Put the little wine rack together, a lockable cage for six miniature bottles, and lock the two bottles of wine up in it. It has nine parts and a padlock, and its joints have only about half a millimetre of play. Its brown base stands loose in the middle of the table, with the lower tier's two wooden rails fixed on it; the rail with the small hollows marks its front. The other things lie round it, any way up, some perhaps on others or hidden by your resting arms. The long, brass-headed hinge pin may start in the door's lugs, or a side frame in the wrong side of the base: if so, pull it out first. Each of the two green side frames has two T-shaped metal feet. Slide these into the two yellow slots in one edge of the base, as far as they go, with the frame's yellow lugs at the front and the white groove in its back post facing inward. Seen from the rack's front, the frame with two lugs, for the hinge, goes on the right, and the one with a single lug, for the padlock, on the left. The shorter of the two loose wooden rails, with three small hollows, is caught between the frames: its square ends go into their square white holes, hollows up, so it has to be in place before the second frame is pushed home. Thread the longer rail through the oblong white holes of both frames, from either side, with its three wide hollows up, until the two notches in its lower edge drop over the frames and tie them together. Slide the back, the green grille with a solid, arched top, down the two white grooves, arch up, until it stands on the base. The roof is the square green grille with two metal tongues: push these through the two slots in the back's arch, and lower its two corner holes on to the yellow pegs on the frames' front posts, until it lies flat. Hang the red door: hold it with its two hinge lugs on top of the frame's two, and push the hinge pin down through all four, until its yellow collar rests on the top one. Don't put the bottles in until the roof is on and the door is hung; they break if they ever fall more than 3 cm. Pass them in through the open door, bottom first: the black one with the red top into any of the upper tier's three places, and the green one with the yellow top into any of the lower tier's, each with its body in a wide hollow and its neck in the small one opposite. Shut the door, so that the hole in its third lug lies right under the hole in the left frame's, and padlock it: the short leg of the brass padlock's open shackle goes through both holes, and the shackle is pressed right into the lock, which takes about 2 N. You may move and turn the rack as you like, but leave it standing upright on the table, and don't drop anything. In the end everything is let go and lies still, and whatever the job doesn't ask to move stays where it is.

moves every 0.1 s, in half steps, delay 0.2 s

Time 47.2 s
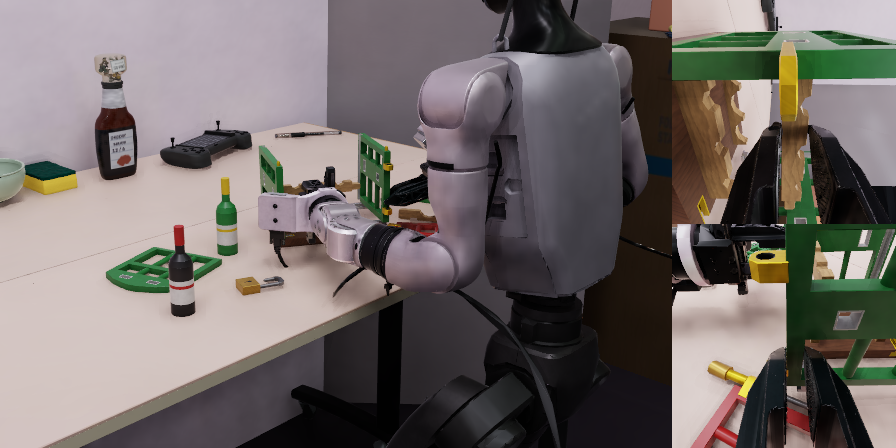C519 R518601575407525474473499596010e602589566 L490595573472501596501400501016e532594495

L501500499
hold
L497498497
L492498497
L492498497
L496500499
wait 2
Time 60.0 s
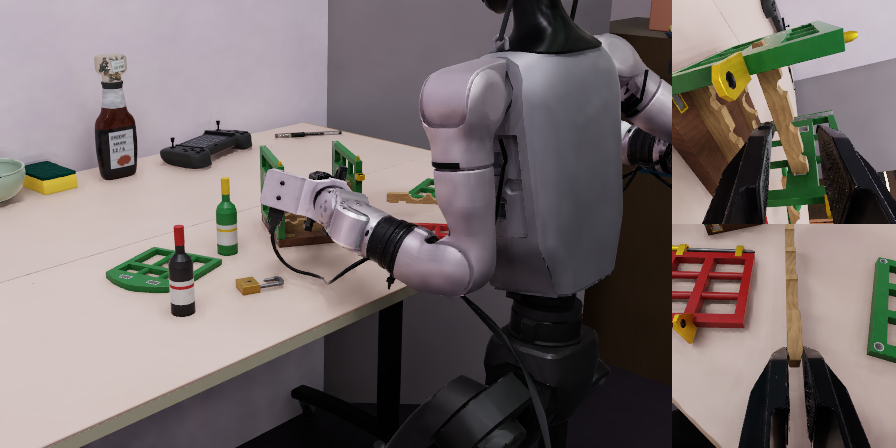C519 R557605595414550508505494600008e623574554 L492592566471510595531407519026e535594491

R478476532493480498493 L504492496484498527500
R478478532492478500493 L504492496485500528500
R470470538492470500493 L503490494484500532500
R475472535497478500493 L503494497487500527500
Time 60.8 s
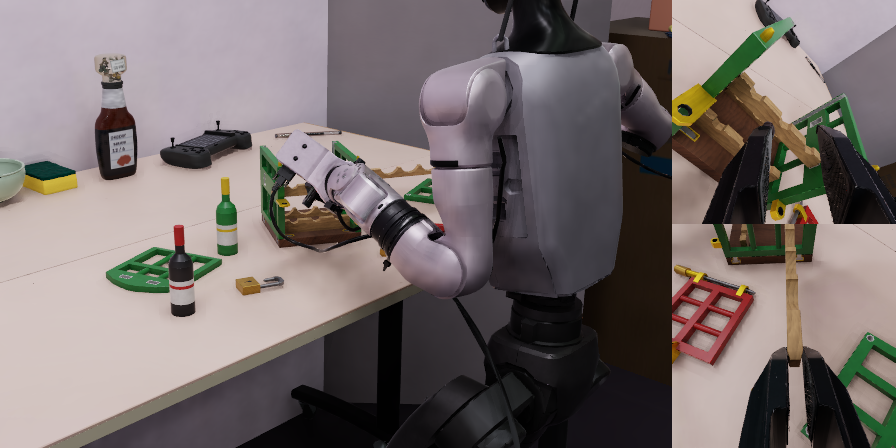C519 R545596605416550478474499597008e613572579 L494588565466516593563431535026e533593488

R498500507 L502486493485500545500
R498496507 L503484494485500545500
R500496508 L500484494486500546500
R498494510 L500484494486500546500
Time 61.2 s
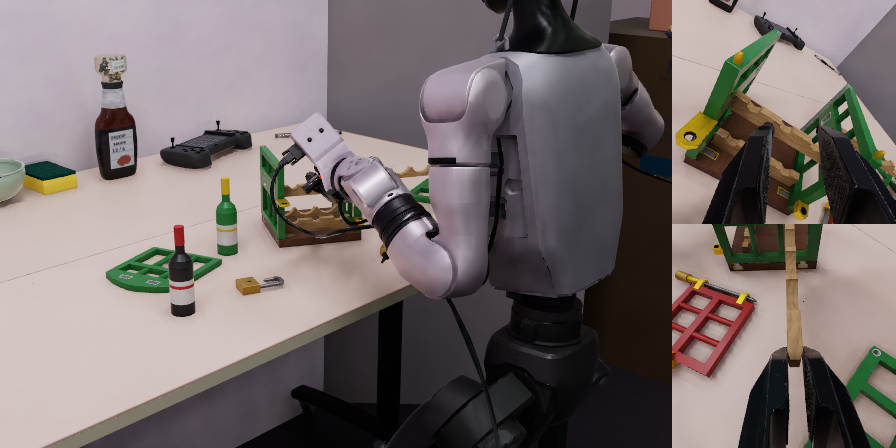C519 R544597604417551477473500596008e611573580 L494586564463516592579454540026e531592485

R498494507 L500484494488502545500
R497494506 L500484494488502545500
R499496504 L499484493489502546500
L499482493488502548500
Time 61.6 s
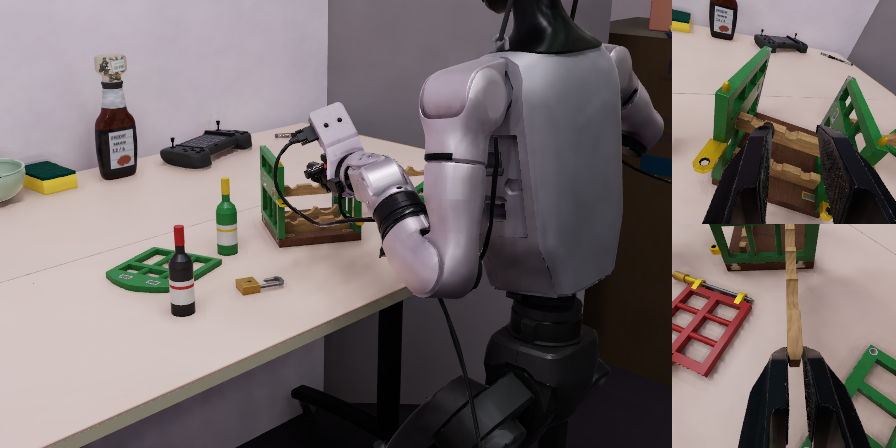C519 R544597605417550478474499596008e611573580 L494584564461513591589480541026e527591482

L499482493488502548500e471482475
L499482496491504548500
L497482494492504547500
L496482496492504547500
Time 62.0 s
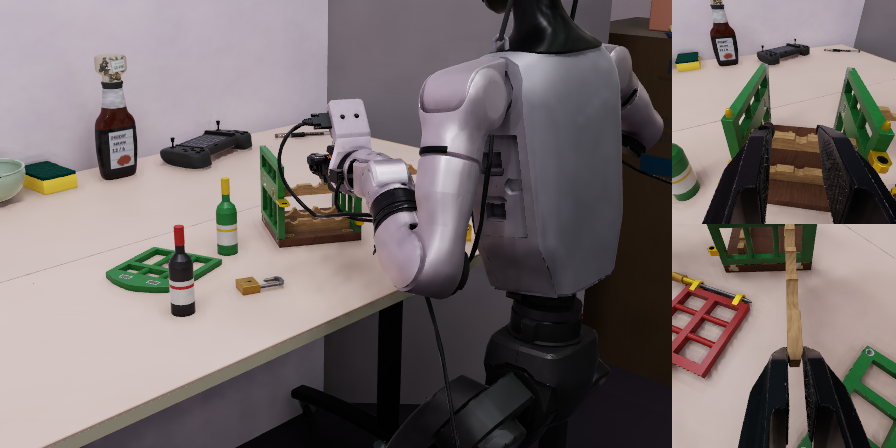C519 R544597605416550478474499597008e611573580 L495581563461509592592509538026e523588478

L494486494491504548500
L494486494489504549500
L494488494489506549500
L494488494491506548500
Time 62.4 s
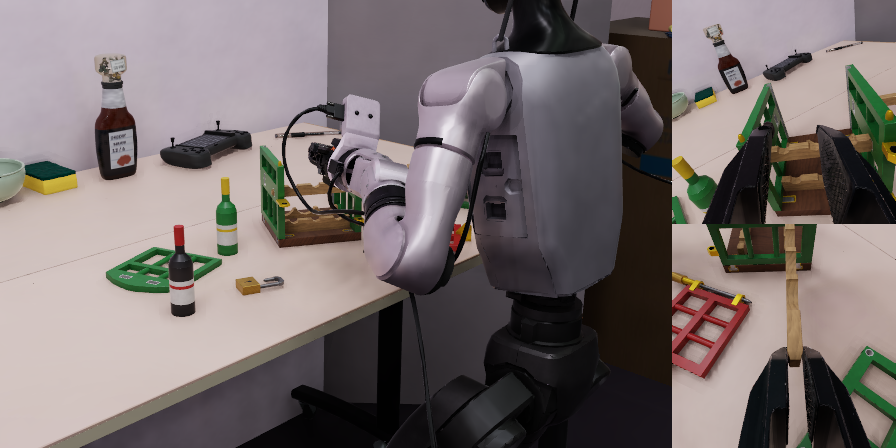C519 R544597605416550478474499597008e611573580 L495579562464504593587536533026e518584475

L494486494491506548500
L493486496491506548500
L493488496489508549500
L493492496488508548500
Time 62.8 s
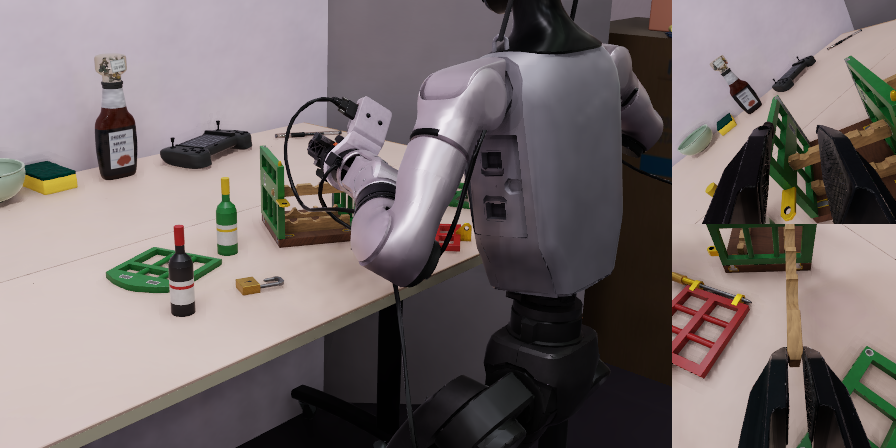C519 R544597605416550478474499597008e611573580 L494577562468500595576560526026e514580472

L492494494486508549500
L492494494485508548500
L490494496485510548500
L490496496485510548500
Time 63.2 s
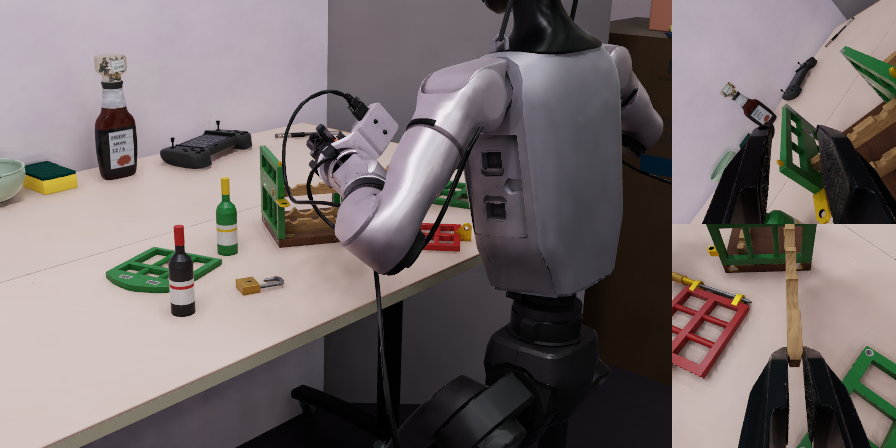C519 R544597605416550478474499597008e611573580 L494576561474500597558580515026e510575470

L490496496485510548500
L489496497485508548500
L489496497485510548500
L489498497485510548500
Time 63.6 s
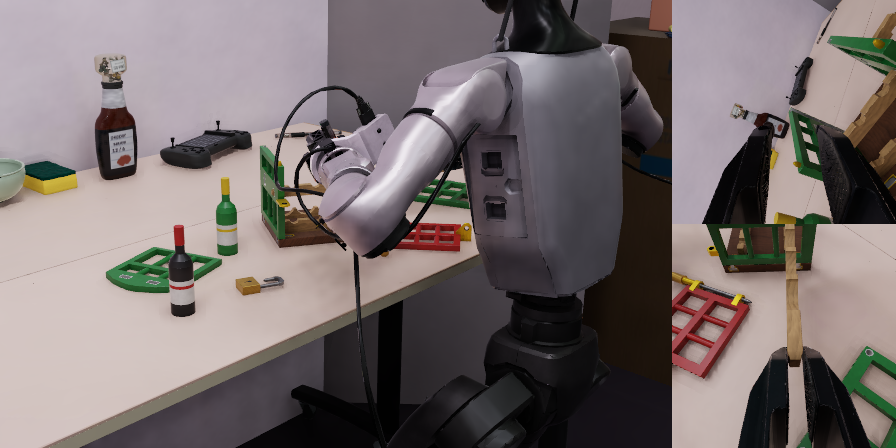C519 R544597605416550478474498597008e611573580 L494576560482503598536593504026e506569469

L487502496485510548504
L487500496485508548500
L486502497484508549500
L487502498484510549500
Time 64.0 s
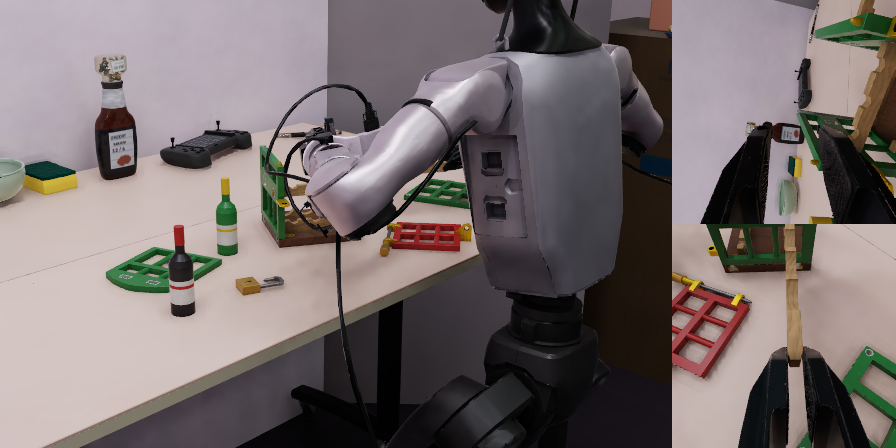C519 R544597605416550478474498597008e611573580 L493576560488508599511599493029e503564469

L486504500484510549500
L484504498482510548500
L483504497482508548500
L483504497482508548500
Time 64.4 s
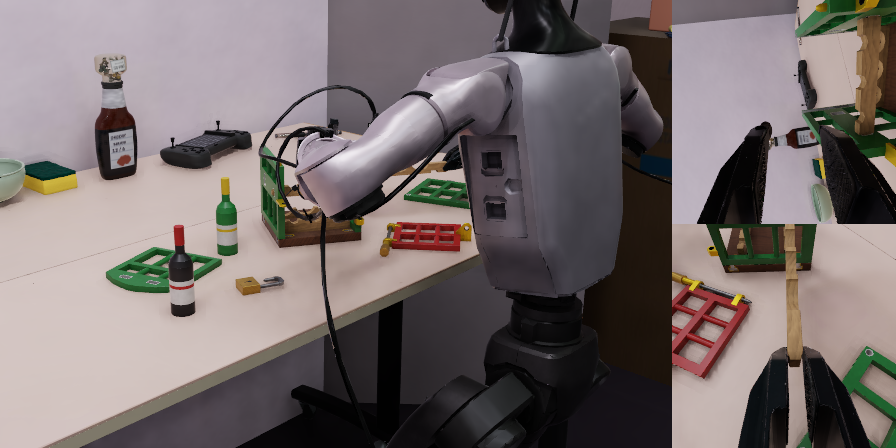C519 R544597605416550478474498597008e611573580 L493576560493515599484597484029e501560469

L482504498484508549500
L480502500484508549500
L479502498482508548500
L476502498482508548500
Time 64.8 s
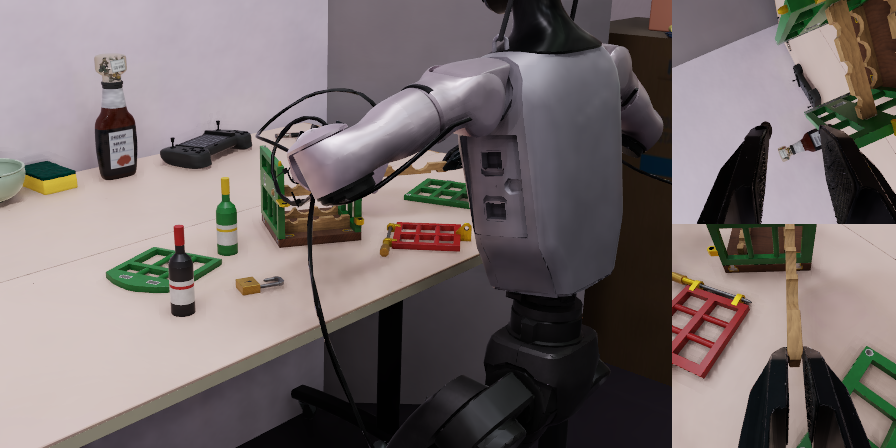C519 R544597605416550478474498597008e611573580 L492577560495524597458588476029e499556470

L475504500482508548500
L473504498481506549500
L472504497481506549500
L469502497481506549500
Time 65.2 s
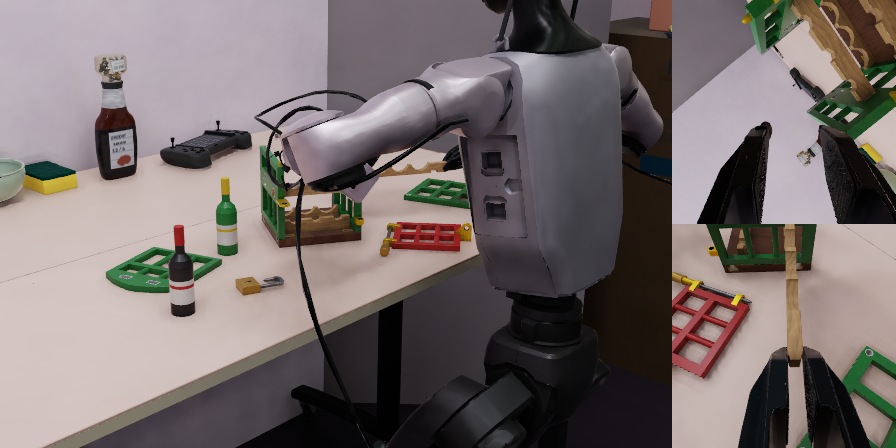C519 R544597605416550478474498597008e611573580 L491578560495532594435571472029e498553471

L468502498482508548500
L466504497481506549500
L465508498482506551500
L463508497482504551500
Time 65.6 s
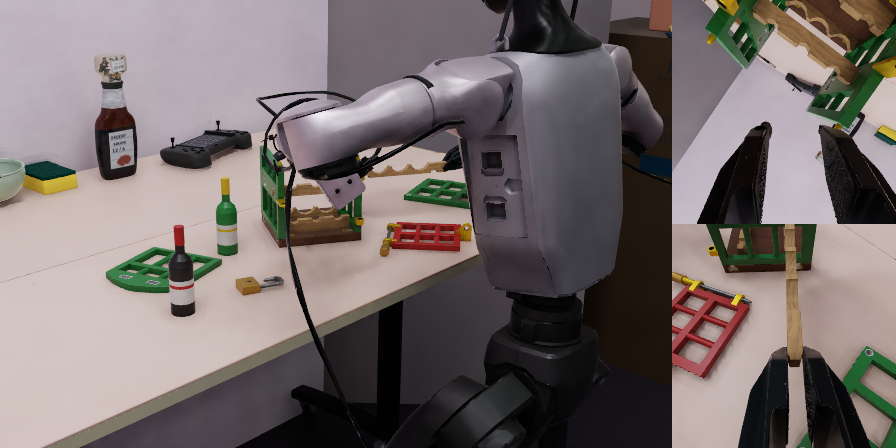C519 R544597605416550478474498597008e611573580 L489579560492541591418549471029e496551473

L463506497484504546500
L465506498484504544500
L468502498487502535500
L468502498488500534500
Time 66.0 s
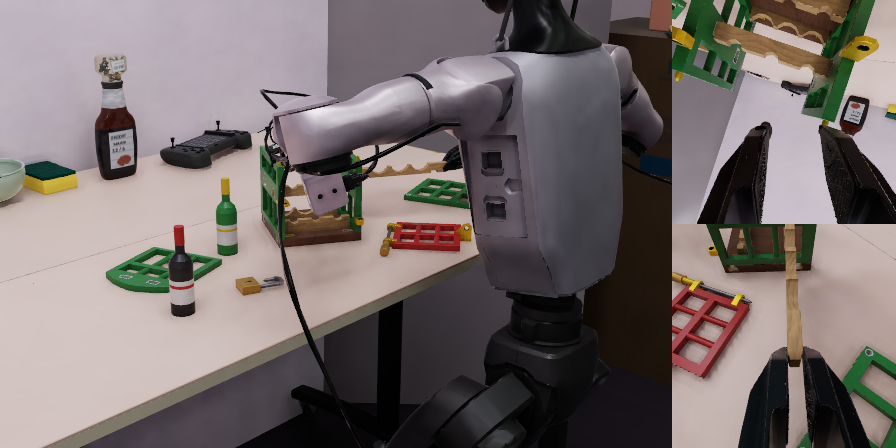C519 R544597605416550478474498597008e611573580 L487582560486547587407523473029e495550475

L466502499488500537500
L467500501491500534500
L472496500495498524500
L476492498500496514500
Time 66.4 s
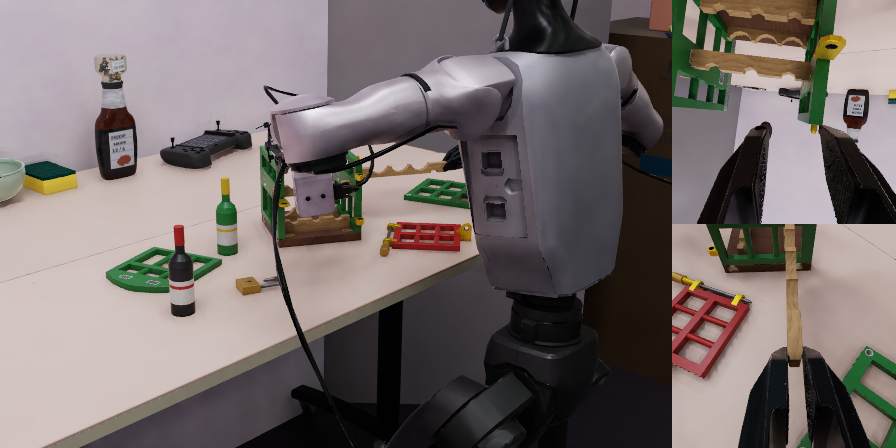C519 R544597605416550478474498597008e611573580 L485584560481551584403505475029e494550476

L480488500501496510500
L482488501501496507500
L482488501501496507500
L479486501503496506500
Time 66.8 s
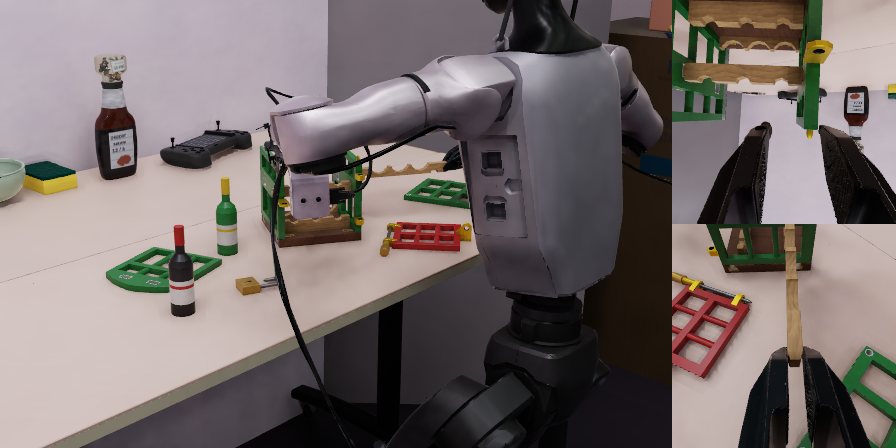C519 R544597605416550478474498597008e611573580 L484585560480552583403502475029e494551476

L482486501503496506500
L487488501503498506500
L493494501
L496496501
